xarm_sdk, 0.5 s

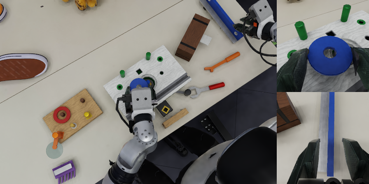R 298 -406 70, 76 1 -65, 1 -100 0, 31. L 308 14 109, 78 -47 -42, -52 -86 0, 55. Camera 164 128 771, 20 -15 -97, -59 -81 1
right.set_servo_cartesian([298.2, -406.5, 70.2, -179.9, -49.6, 0.3])
right.set_gripper_position(325)
left.set_servo_cartesian([307.9, 14.4, 109.1, -179.7, -65.3, -31.3])
left.set_gripper_position(575)

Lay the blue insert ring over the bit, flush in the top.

right.set_servo_cartesian([298.1, -406.4, 69.9, -179.8, -49.6, 0.2])
right.set_gripper_position(333)
left.set_servo_cartesian([297.3, -5.3, 109.1, -179.7, -65.6, -34.2])
left.set_gripper_position(145)
